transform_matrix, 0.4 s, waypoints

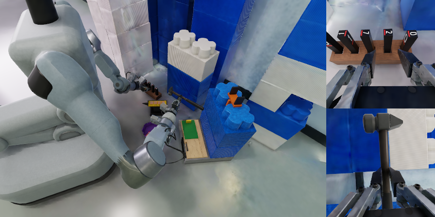R 494 -52 286, 72 70 -1, 1 1 100, 14. L 371 272 106, 67 33 -66, 44 -90 0, 40. Camera 160 -642 1022, 21 58 -79, 94 -35 0
right matrix: -0.699 0.007 0.716 0.494 0.716 0.011 0.698 -0.052 -0.003 1.000 -0.013 0.286; gripper: 0.014
left matrix: 0.593 0.439 0.675 0.371 0.289 -0.899 0.330 0.272 0.751 0.000 -0.660 0.106; gripper: 0.040

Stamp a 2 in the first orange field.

right matrix: -0.700 0.000 0.714 0.495 0.714 0.004 0.700 -0.050 -0.002 1.000 -0.003 0.290; gripper: 0.000
left matrix: 0.590 0.434 0.680 0.373 0.290 -0.901 0.323 0.268 0.753 0.006 -0.658 0.107
